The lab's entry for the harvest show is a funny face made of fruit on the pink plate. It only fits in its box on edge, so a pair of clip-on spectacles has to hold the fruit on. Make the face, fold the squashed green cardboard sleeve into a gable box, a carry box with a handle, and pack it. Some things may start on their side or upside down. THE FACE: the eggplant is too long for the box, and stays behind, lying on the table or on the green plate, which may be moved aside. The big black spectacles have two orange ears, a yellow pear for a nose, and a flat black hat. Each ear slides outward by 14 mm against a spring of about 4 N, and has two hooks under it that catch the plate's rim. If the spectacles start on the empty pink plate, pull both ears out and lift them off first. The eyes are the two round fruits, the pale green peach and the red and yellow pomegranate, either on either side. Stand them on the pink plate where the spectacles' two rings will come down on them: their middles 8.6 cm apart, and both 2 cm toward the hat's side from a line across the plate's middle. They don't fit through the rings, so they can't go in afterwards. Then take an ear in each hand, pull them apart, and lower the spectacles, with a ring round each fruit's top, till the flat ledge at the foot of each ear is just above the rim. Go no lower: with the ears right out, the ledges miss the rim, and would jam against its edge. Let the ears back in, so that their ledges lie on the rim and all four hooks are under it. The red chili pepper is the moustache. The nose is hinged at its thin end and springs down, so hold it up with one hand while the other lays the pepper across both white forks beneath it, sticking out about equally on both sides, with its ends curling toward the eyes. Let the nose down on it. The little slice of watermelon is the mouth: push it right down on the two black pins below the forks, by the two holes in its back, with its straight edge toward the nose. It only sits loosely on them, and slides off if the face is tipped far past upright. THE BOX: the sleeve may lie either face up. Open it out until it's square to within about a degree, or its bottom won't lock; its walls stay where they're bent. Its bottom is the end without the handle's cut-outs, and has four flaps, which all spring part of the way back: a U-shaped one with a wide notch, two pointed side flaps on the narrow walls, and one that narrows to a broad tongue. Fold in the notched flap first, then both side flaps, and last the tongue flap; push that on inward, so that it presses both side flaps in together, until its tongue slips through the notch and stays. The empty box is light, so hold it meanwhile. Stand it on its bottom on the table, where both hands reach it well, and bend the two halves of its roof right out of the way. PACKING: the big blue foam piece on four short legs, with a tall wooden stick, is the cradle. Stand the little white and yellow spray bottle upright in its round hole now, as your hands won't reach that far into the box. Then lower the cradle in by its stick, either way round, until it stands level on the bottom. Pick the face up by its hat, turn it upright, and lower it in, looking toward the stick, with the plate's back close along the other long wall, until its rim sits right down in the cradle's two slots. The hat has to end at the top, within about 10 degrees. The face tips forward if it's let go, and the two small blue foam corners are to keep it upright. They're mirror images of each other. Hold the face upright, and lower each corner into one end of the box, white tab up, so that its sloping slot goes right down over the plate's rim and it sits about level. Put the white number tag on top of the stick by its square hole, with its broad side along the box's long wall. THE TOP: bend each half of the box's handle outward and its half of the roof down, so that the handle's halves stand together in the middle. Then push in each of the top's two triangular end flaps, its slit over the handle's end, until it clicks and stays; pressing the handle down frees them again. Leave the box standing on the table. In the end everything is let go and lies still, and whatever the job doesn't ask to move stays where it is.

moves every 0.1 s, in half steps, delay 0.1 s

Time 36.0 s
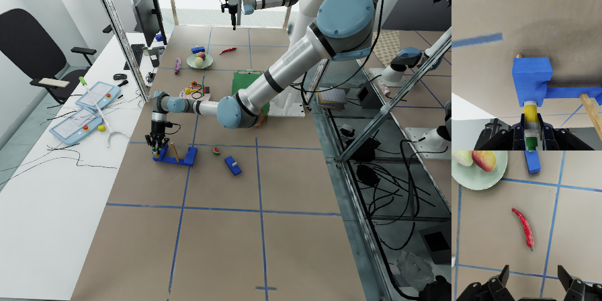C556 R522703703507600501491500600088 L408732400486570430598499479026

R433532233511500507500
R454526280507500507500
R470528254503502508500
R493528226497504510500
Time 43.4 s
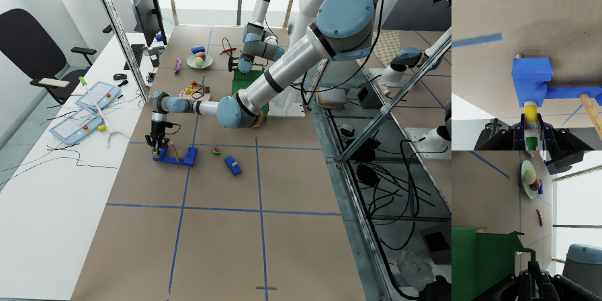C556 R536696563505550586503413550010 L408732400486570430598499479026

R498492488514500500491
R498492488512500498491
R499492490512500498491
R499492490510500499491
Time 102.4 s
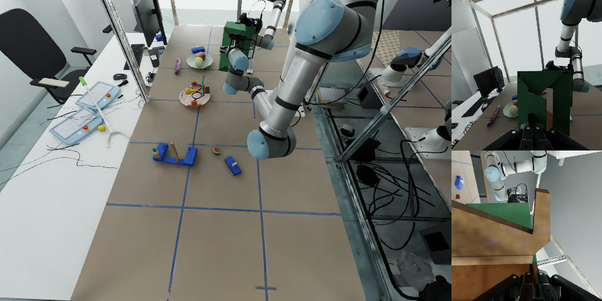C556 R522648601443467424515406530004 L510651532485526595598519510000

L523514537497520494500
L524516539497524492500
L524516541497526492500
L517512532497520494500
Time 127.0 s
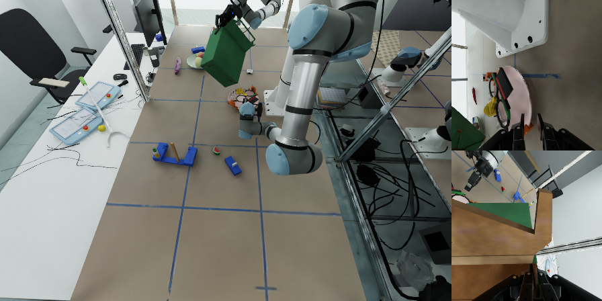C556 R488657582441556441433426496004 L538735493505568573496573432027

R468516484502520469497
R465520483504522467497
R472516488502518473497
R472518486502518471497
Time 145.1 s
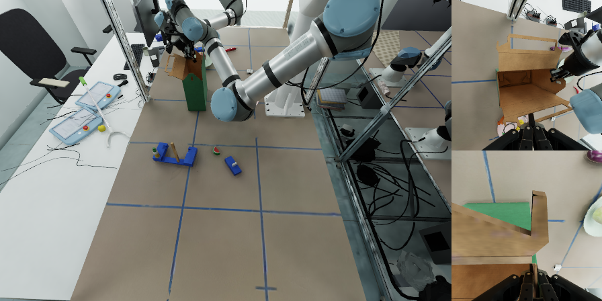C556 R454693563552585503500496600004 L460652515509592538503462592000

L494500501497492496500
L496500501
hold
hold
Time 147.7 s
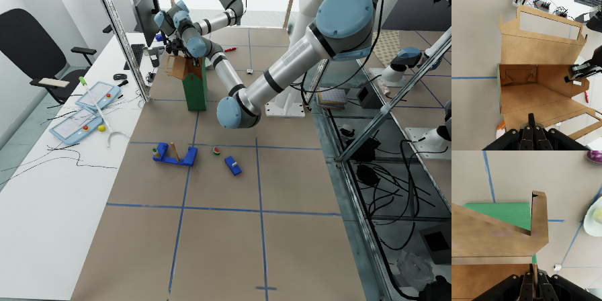C556 R454693563552585503500496600004 L466671515510592537500463593000

L548520499
L550520499
L550520499
L542516500
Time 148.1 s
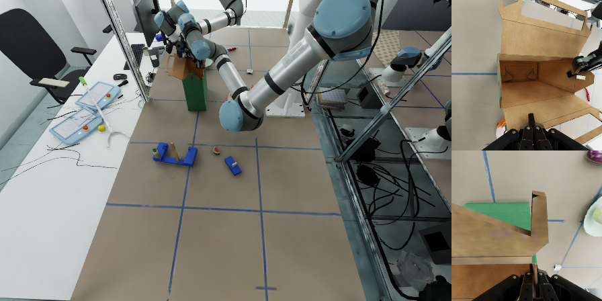C556 R454693563552585503500496600004 L471674515510593537500463593000

L538522501
L534526499
L534532499
L528530500
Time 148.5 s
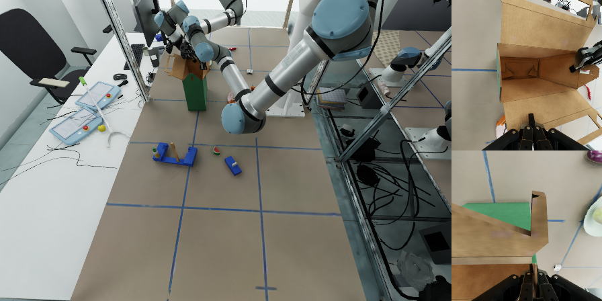C556 R454693563552585503500496600004 L476676515510592537500463593000

L514484486
L498438474
L490398459
L482370446
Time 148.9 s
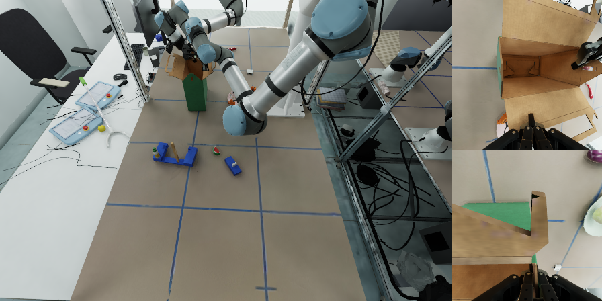C556 R454693563552585503500496600004 L477676514510593537500463593000

L487356437
L492352426
L498386442
L501422460
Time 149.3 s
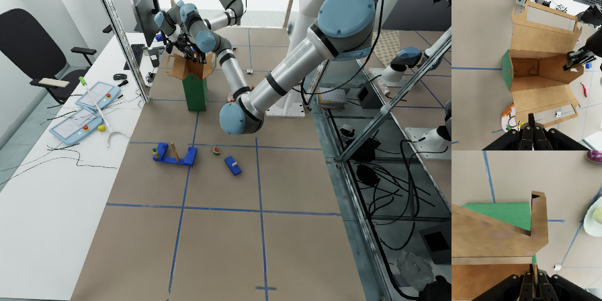C556 R454693563552585503500496600004 L475660507510593536500463593000

L503456477
L503476490
L503488495
L502494498
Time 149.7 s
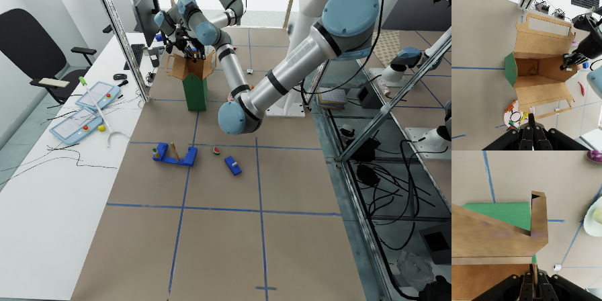C556 R454693563552585503500496600004 L475653503510593537500463593000

L502496500
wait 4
L501508506
L502520512
L500530518
L501540522
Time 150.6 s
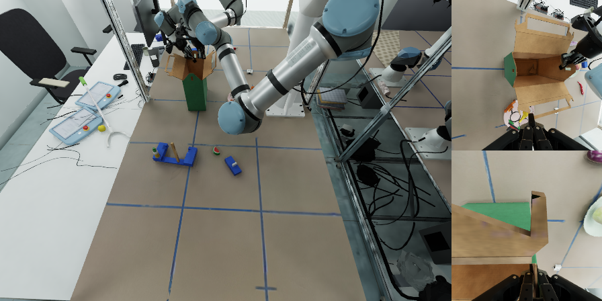C556 R454693563552585503500496600004 L476652504510592537500463593000

L499546522
L499548522
L499550524
L499548524
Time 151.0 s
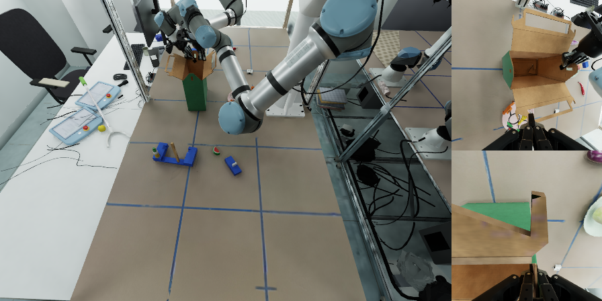C556 R454693563552585503500496600004 L476657507510592537501463593000

L499550524
L499550522
L499550522500500498500
L501550522
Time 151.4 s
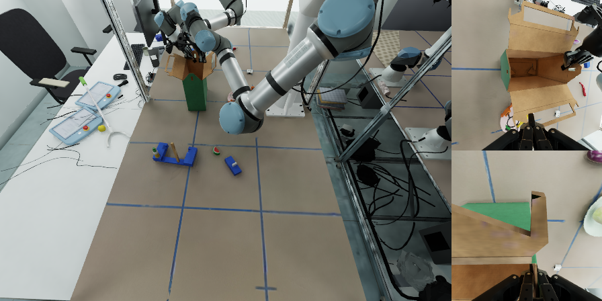C556 R454693563552585503500496600004 L476662510510592537501463593000

L501550522
L501550522
L501550524
L501550522
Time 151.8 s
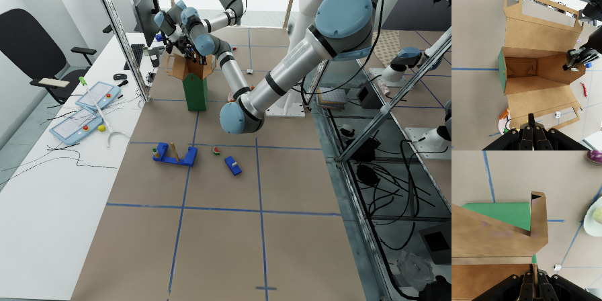C556 R454693563552585503500496600004 L476667512511592537501462593000

L504550518
L508550513
L513552508
L514554502
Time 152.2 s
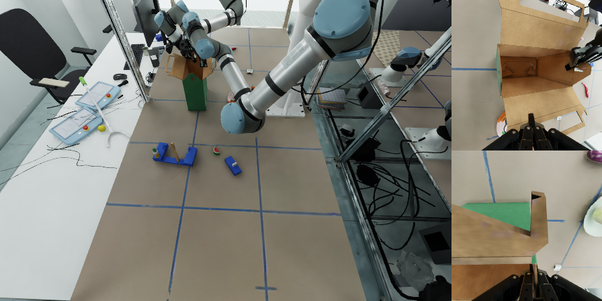C556 R454693563552585503500496600004 L476672515511592537501462593000

L516554502
L518554500
L518554500
L518552500
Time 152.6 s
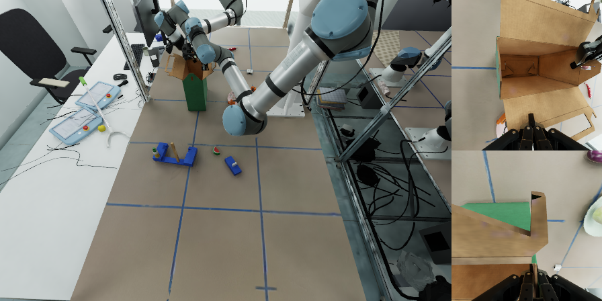C556 R454693563552585503500496600004 L478677515511592537501462593000

L514542498
L510530499
L498478486
L488430473
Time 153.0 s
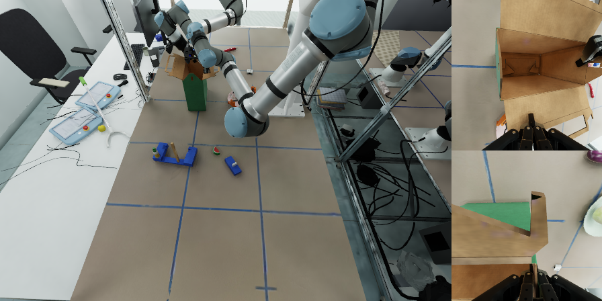C556 R454693563552585503500496600004 L480682516511592537501462593000

L482388460
L479356450
L483346438
L490342425
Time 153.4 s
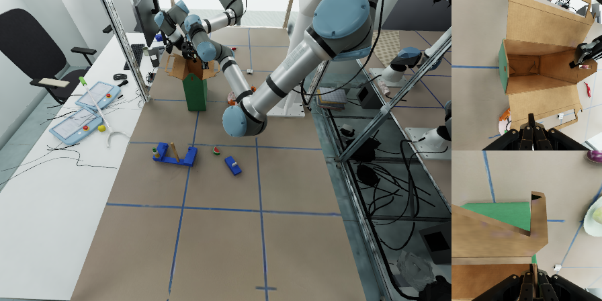C556 R454693563552585503500496600004 L478671511511592537500463593000

L494380438
L498420456
L498456474
L500478488
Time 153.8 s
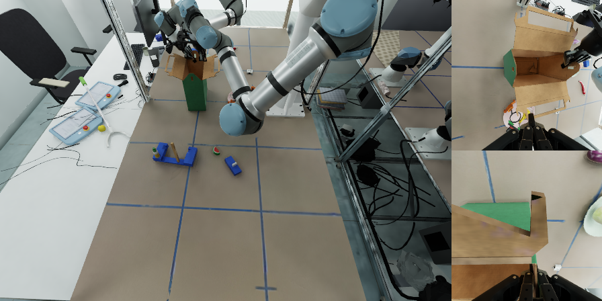C556 R454693563552585503500496600004 L477655504511592537500463593000

L499490494
L500496498
hold
hold
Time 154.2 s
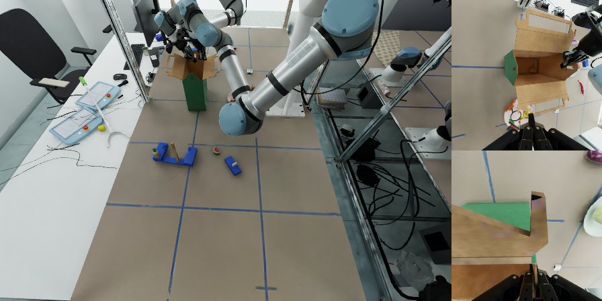C556 R454693563552585503500496600004 L477653503511592537500463593000

hold
L500486500500500500539
L500470500500500500539
L500472500500500500539
L500476500500500500539
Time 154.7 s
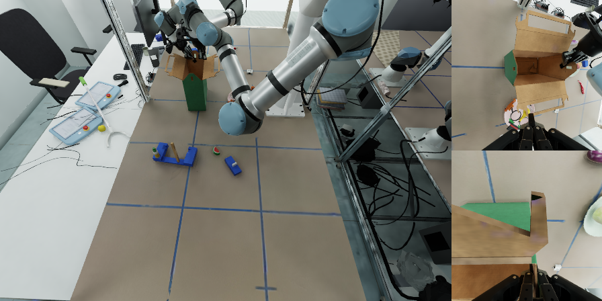C556 R454693563552585503500496600004 L477652503511592537500463593007

L500486500500500500527
L500492500500500500511
hold
hold
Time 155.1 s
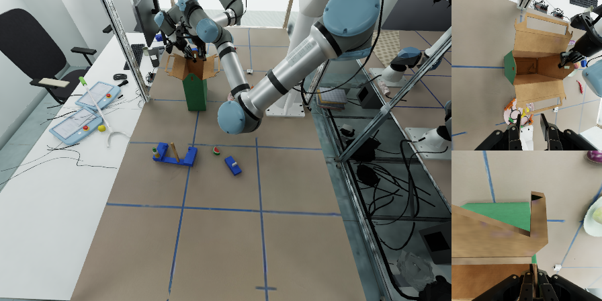C556 R454693563552585503500496600004 L477650503511592537500463593039

hold
L493506491498496500500
L476520469492484499500
L446544431484466498500
L415570384473444498500
L386596332463422497500
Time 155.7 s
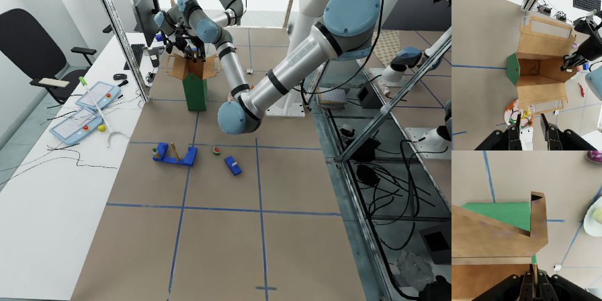C556 R454693563552585503500496600004 L474651500509593535495465594040

L367614284455404496500
L394594319461420497500
L392598285458410500500
L394600254454400502500
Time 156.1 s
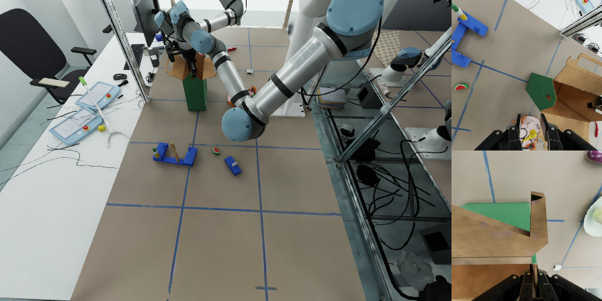C556 R454693563552585503500496600004 L460662479500598521463480591040

L418580297464420503500
L417584261458410506500
L424582238457404508500
L443564288465422507500
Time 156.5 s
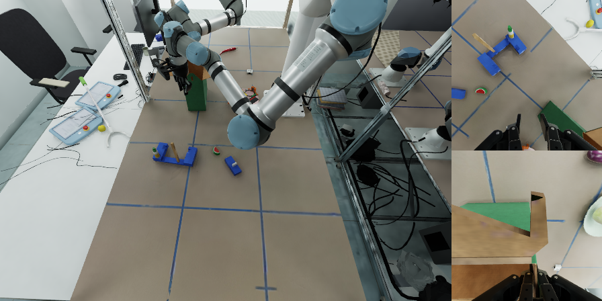C556 R454693563552585503500496600004 L449673453495600504432494573040

L450562267463418509500
L461556263461418511500
L469552262461418511500
L478544281465426513500
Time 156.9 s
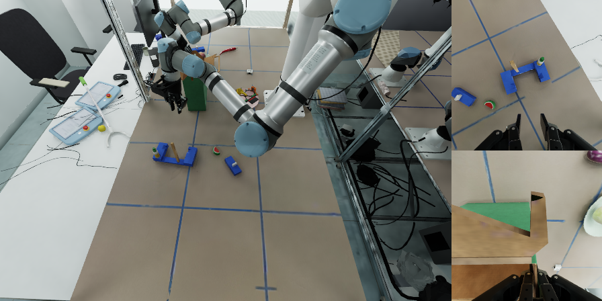C556 R454693563552585503500496600004 L442680425493599485411500546040

L486534326471442510500
L492524382481462507500
L496514428488478504500
L499510460494488501500
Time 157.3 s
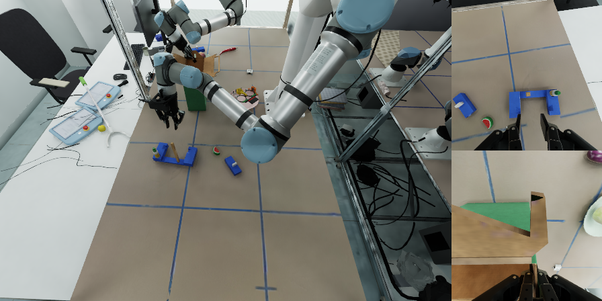C556 R454693563552585503500496600004 L440684403494596471402500521040

L501506478496494501500
L500506488
L501504492
L501504494
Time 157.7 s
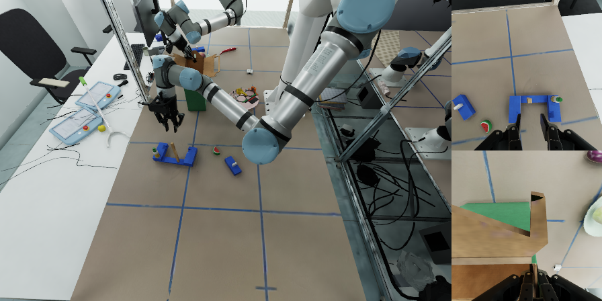C556 R454693563552585503500496600004 L440685401494595470402500519040

L501504494
L501504496
L501504496
L501504496
L501504496
L502504498
hold
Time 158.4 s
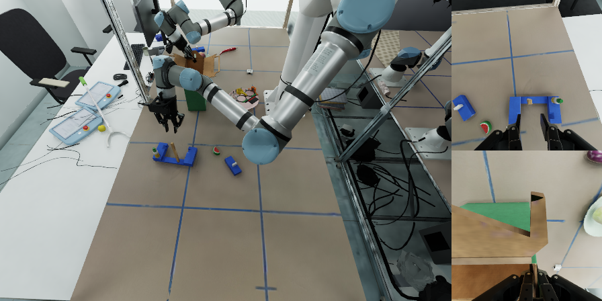C556 R454693563552585503500496600004 L440685400494595469402500518040

hold
hold
hold
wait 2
R500500500500500502540
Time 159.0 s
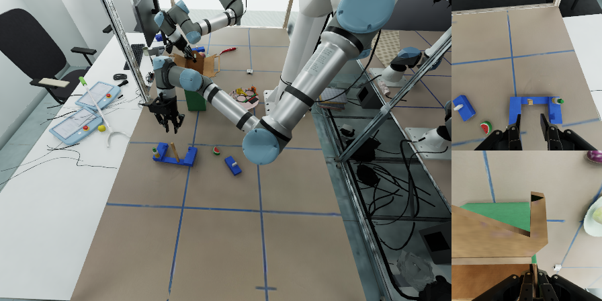C556 R454693563552585503500496600004 L440685400495595469402500518040

R500500500500500502540
R500500500500500502540
R500502500500500500540
R500502500500500500540
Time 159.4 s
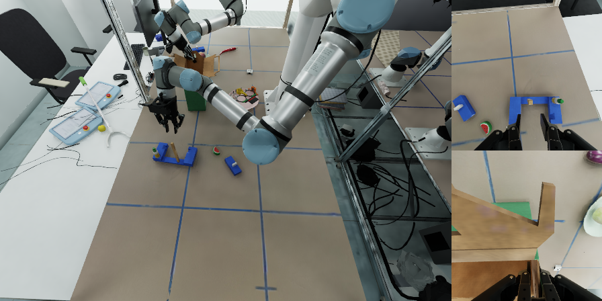C556 R454693563552586503500496600020 L440685400495595469402500518040

R500502500500500500526
R500502500500500500511
R500502502500500500509
hold
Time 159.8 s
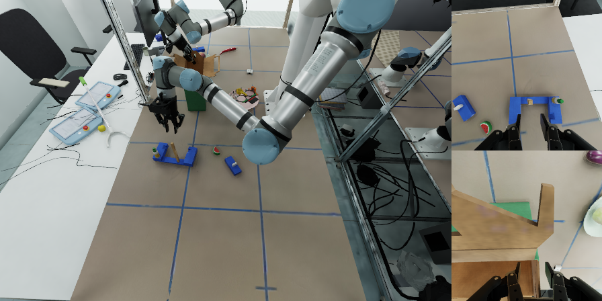C556 R453693563551586503500496600051 L440685400495595469402500518040

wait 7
R477462497
R455424496
R431386495
R414358494
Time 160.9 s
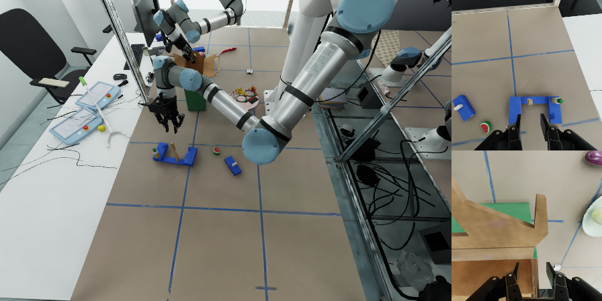C556 R452690563552586504499496600053 L440685400495595469402500519040

R434348493497498505500
R460342491495496507500
R513348490490490514500
R559356488486486518500
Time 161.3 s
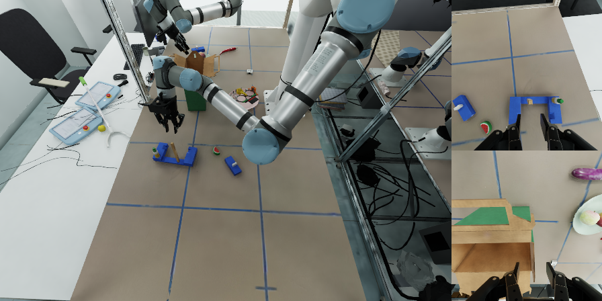C556 R444671563550586503499497600053 L440685400495595469402500518040

R595364485485482522500
R617372488483482525500
R632376488483482526500
R604406494487486522500
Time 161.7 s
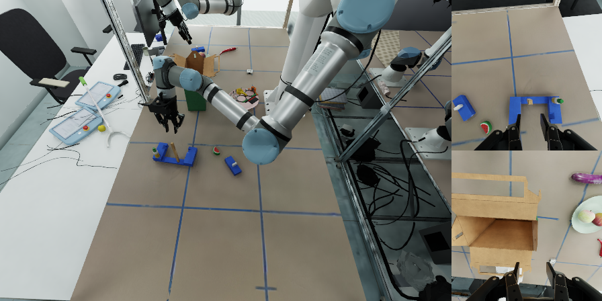C556 R455654560542591501491504600053 L440685400495595469402500519040

R606406494487486522500
R608404493485486522505
R618394490483484525505
R628386489483482525506
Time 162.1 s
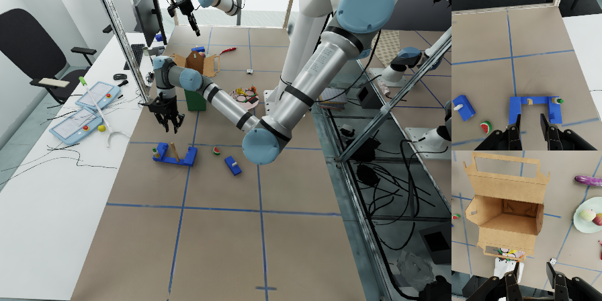C556 R466644559534594498485508599053 L440685400495595469402500519040

R634382488481480527506
R638380487481480527505
R604408492487486520500
R606408492487486520500
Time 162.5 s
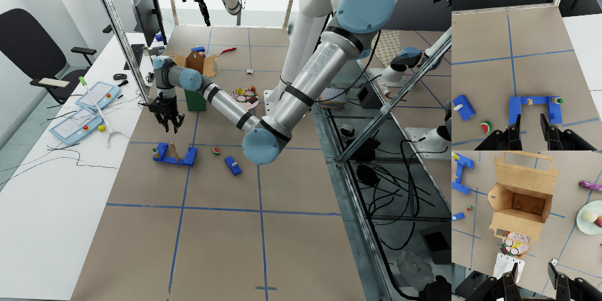C556 R481631557524597493476513596059 L440685400495595469402500519040

R608406491485486522500
R617396488483484525500
R593414489487486520500
R566438493492490513500
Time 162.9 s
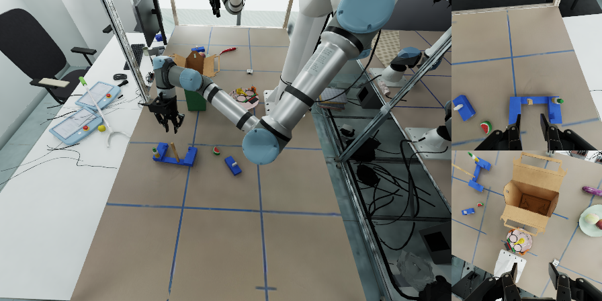C556 R496618556515598488468516593061 L440685400495595469402500519040

R538464497495494509500
R520480499
R510490499
R504494499
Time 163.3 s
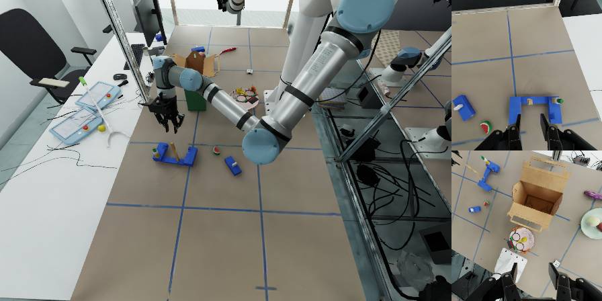C556 R500614556512598486465517592061 L440685400495595469402500519040

R502496500
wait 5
R500506500
R498532500504496501500
R496570501508492503500
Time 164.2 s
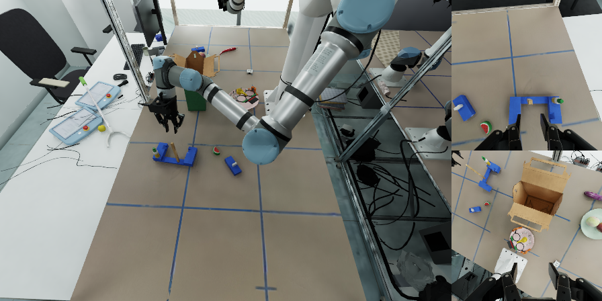C556 R501614556512598486464517592061 L440685400495595469402500518040

R494620501513486504500
R498670500517482508500
R504714497520476511500
R517752492520472515500
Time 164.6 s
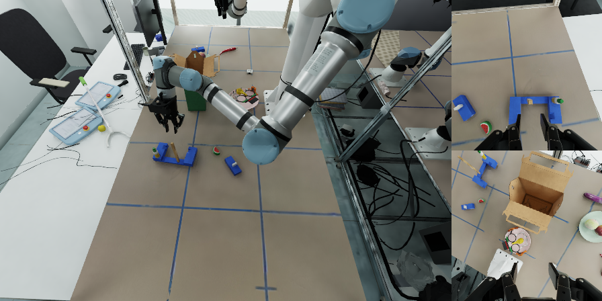C556 R500626556510599491460512591061 L440685400495595469402500518040

R517704492516478514500
R533724487514476516500
R552740481511474521500
R575766476507470525500
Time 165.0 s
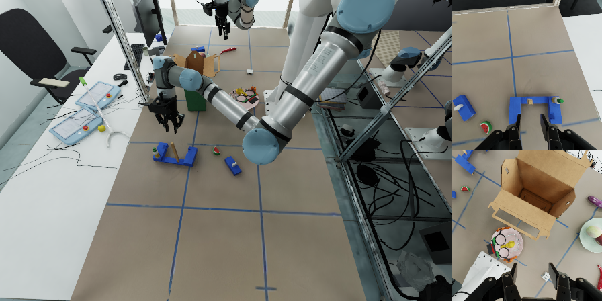C556 R502652555504600500450502587061 L440685400495595469402500518040

R568714479505476522500
R591718473499476524500
R615714470496476527500
R643718468490476530500
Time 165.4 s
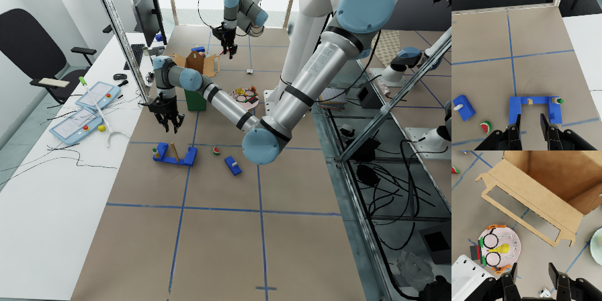C556 R510681552494600502441495581061 L440685400495595469402500518040

R622670475489482524500
R640658477483484525500
R653638481479486523500
R671628485475486522500
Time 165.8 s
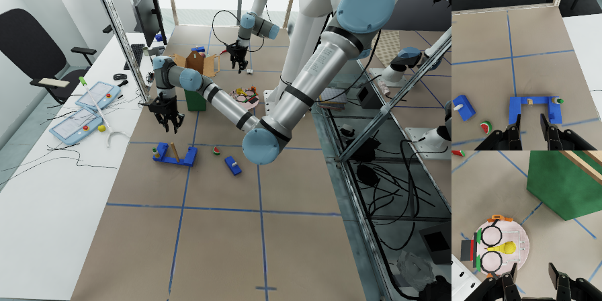C556 R525703549483598497435491576061 L440685400495595469402500518040

R680610489470488520500
R679586496468492518500
R666562503468494515500
R644542508471498512500
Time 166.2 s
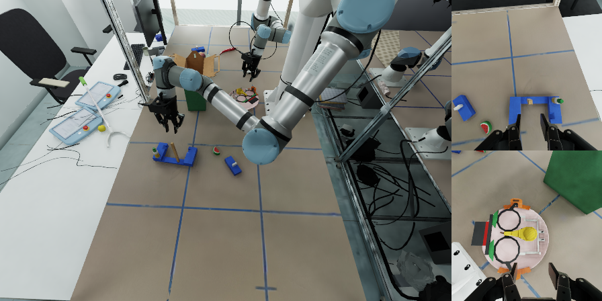C556 R545717547474595485432494573061 L440685400495595469402500518040

R618526510475498507500
R586514508482500504500
R555508507488500504500
R533504506492500501500
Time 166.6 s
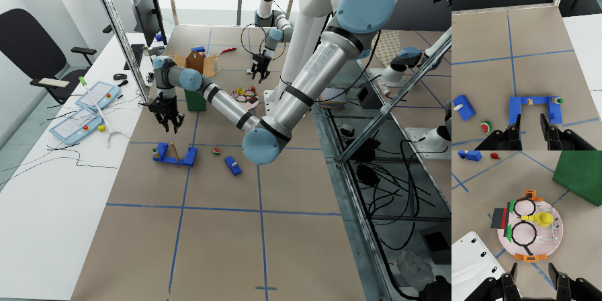C556 R560721548471592474432499573061 L440685400495595469402500519040

R519504503
R510502503
R506502501
R504502501
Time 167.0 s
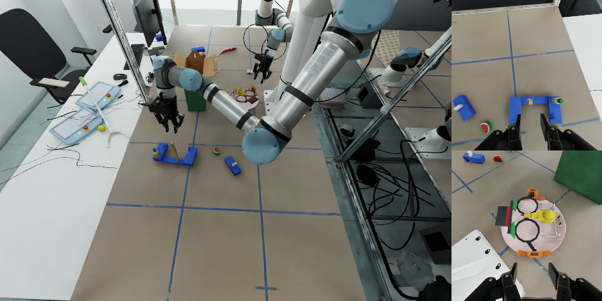C556 R563721548470591472432500573061 L440685400495595469402500519040

R504502501
R504502501
R504502501
hold
hold
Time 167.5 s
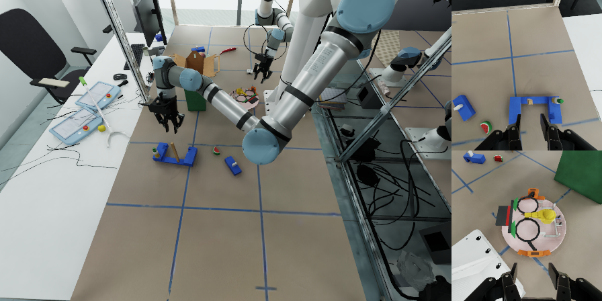C556 R563721548470591472432501573061 L440685400495595469402500519040

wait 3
L499510494
L497522490
L496532484
L496540482
